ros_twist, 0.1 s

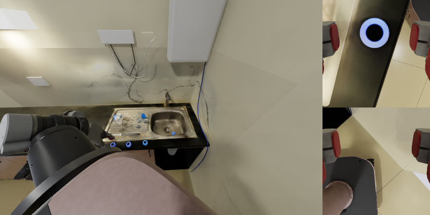R 225 -260 -108, 41 -3 -91, -9 -100 0, 106. L 116 608 25, 22 -16 -96, -60 -80 0, 106. Base. Head 35 42. Camera 63 43 802, 61 43 -67, 58 -81 0

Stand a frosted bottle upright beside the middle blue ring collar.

right_twist: {linear: {x: 0.000, y: 0.000, z: 0.000}, angular: {x: 0.00, y: 0.00, z: 0.00}}
right_gripper: {position: 0.106}
left_twist: {linear: {x: -0.008, y: 0.001, z: 0.101}, angular: {x: -0.10, y: -0.03, z: 0.13}}
left_gripper: {position: 0.106}
cmd_vel: {linear: {x: 0.000, y: 0.000}, angular: {z: 0.00}}
head: {pan: 0.00, tilt: 0.00}
